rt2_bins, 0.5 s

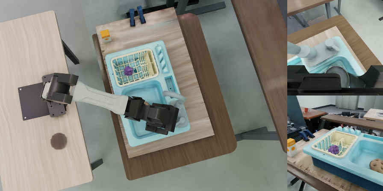R 432 -238 77, 52 -28 -80, -48 -88 -1, 65. Camera 343 -289 1224, 5 15 -99, 97 -26 1

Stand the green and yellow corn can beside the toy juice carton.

0 129 128 153 129 128 127 169
